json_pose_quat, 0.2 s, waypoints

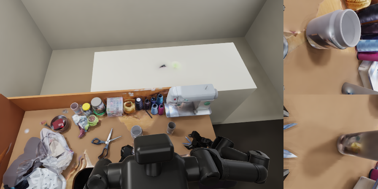R 263 -314 9, 38 55 -74, 82 -57 1, 83. L 213 102 76, 65 -41 -64, -53 -85 0, 106. Camera -94 38 1325, 53 -2 -85, -8 -100 -2
{"right": {"position": [0.263, -0.314, 0.009], "rotation": [0.163, -0.825, -0.437, -0.319], "gripper": 0.083}, "left": {"position": [0.213, 0.102, 0.076], "rotation": [0.116, 0.870, -0.251, 0.408], "gripper": 0.106}}

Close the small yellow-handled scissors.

{"right": {"position": [0.260, -0.316, 0.014], "gripper": 0.060}, "left": {"gripper": 0.107}}
